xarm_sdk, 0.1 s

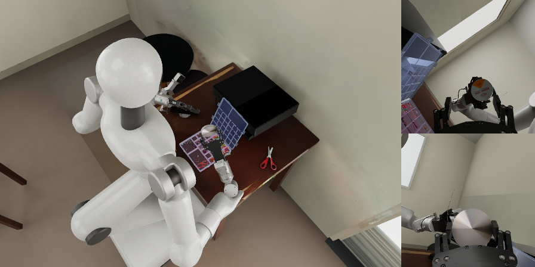R 277 -64 238, 18 85 50, 88 -36 31, 66. L 305 98 209, 35 -90 26, -53 3 84, 71. Camera -122 -534 1284, 30 41 -86, 80 -60 0
right.set_servo_cartesian([277.2, -64.2, 238.0, 31.6, -54.0, -139.0])
right.set_gripper_position(797)
left.set_servo_cartesian([305.2, 97.8, 209.5, 73.0, -27.9, 29.7])
left.set_gripper_position(850)

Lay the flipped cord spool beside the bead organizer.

right.set_servo_cartesian([277.2, -64.1, 238.0, 31.7, -54.0, -139.1])
right.set_gripper_position(615)
left.set_servo_cartesian([295.9, 45.5, 211.5, 67.4, -22.1, 26.1])
